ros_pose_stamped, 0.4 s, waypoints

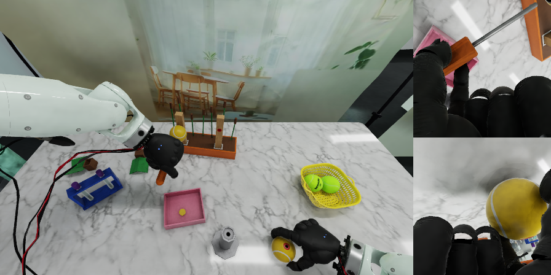R 270 -236 20, -25 65 -72, -94 -35 2, 60, tips -14 -103 204, -9 -179 195, -10 -130 105, 7 -131 92, 23 -123 99. L 451 117 158, 7 27 -96, -1 -96 -27, 18, tips -17 128 205, -27 162 189, -21 130 100, -12 126 85, 11 123 92. Camera 170 -11 611, 68 0 -74, 0 -100 0
right_pose: {position: {x: 0.2698, y: -0.2361, z: 0.0198}, orientation: {x: -0.758, y: 0.532, z: 0.314, w: 0.208}}
right_gripper: {position: 0.0595}
right_thumb: {thumb_x: -0.0141, thumb_y: -0.1028, thumb_z: 0.2041}
right_index: {index_x: -0.0087, index_y: -0.1789, index_z: 0.1948}
right_middle: {middle_x: -0.0095, middle_y: -0.1302, middle_z: 0.1054}
right_ring: {ring_x: 0.0068, ring_y: -0.1309, ring_z: 0.0922}
right_little: {little_x: 0.0233, little_y: -0.1231, little_z: 0.0990}
left_pose: {position: {x: 0.4515, y: 0.1169, z: 0.1581}, orientation: {x: -0.990, y: 0.009, z: -0.034, w: 0.136}}
left_gripper: {position: 0.0181}
left_thumb: {thumb_x: -0.0175, thumb_y: 0.1285, thumb_z: 0.2048}
left_index: {index_x: -0.0272, index_y: 0.1619, index_z: 0.1888}
left_middle: {middle_x: -0.0207, middle_y: 0.1296, middle_z: 0.1000}
left_ring: {ring_x: -0.0117, ring_y: 0.1256, ring_z: 0.0855}
left_little: {little_x: 0.0108, little_y: 0.1226, little_z: 0.0920}

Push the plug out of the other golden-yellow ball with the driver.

right_pose: {position: {x: 0.2958, y: -0.1820, z: 0.1095}, orientation: {x: -0.685, y: 0.602, z: 0.303, w: 0.276}}
right_gripper: {position: 0.0160}
right_thumb: {thumb_x: -0.0141, thumb_y: -0.1029, thumb_z: 0.2041}
left_pose: {position: {x: 0.4514, y: 0.1171, z: 0.1580}, orientation: {x: -0.990, y: 0.009, z: -0.034, w: 0.136}}
left_gripper: {position: 0.0000}
left_thumb: {thumb_x: -0.0181, thumb_y: 0.1289, thumb_z: 0.2047}
left_index: {index_x: -0.0273, index_y: 0.1619, index_z: 0.1888}
left_little: {little_x: 0.0108, little_y: 0.1227, little_z: 0.0919}
